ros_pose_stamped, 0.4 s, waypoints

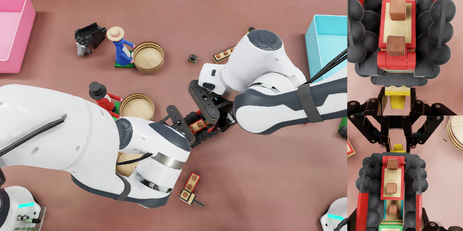R 290 -88 120, -13 22 -97, 86 52 0, 73. L 234 10 41, 21 -35 -91, -86 -51 -1, 31. Camera -4 -1 896, 36 3 -93, 3 -100 -2
right_pose: {position: {x: 0.2896, y: -0.0879, z: 0.1204}, orientation: {x: -0.488, y: -0.863, z: -0.066, w: 0.113}}
right_gripper: {position: 0.0733}
left_pose: {position: {x: 0.2338, y: 0.0102, z: 0.0407}, orientation: {x: 0.849, y: -0.486, z: 0.184, w: 0.101}}
left_gripper: {position: 0.0309}

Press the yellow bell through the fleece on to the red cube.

right_pose: {position: {x: 0.2748, y: -0.0676, z: 0.1218}, orientation: {x: -0.482, y: -0.864, z: -0.076, w: 0.127}}
right_gripper: {position: 0.0326}
left_pose: {position: {x: 0.2457, y: -0.0129, z: 0.0483}, orientation: {x: 0.841, y: -0.492, z: 0.196, w: 0.114}}
left_gripper: {position: 0.0000}
